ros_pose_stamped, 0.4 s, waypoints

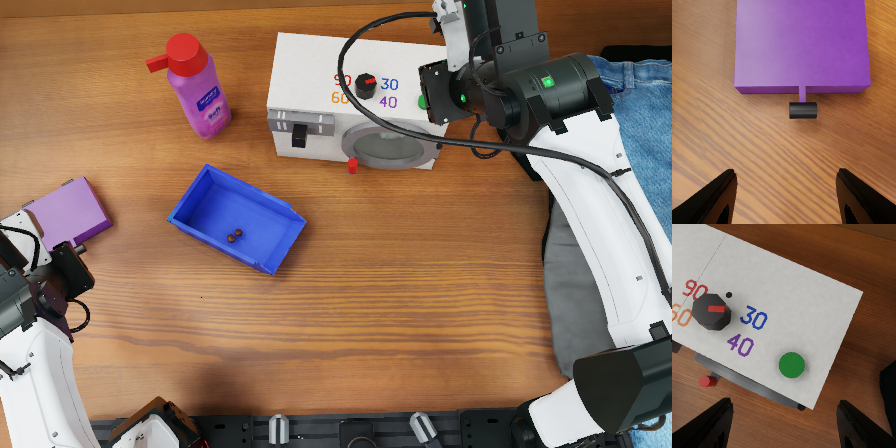R 429 -116 272, 58 18 -80, 30 -95 0, 50. L 236 419 118, 47 29 -83, 52 -85 0, 48. Camera 28 28 894, 33 -1 -95, -2 -100 0
right_pose: {position: {x: 0.4289, y: -0.1161, z: 0.2723}, orientation: {x: -0.937, y: -0.143, z: -0.316, w: 0.046}}
right_gripper: {position: 0.0497}
left_pose: {position: {x: 0.2355, y: 0.4188, z: 0.1181}, orientation: {x: -0.921, y: -0.258, z: -0.280, w: 0.080}}
left_gripper: {position: 0.0479}

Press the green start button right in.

right_pose: {position: {x: 0.4295, y: -0.1161, z: 0.2682}, orientation: {x: -0.938, y: -0.144, z: -0.311, w: 0.045}}
right_gripper: {position: 0.0500}
left_pose: {position: {x: 0.2356, y: 0.4187, z: 0.1183}, orientation: {x: -0.921, y: -0.258, z: -0.279, w: 0.080}}
left_gripper: {position: 0.0487}
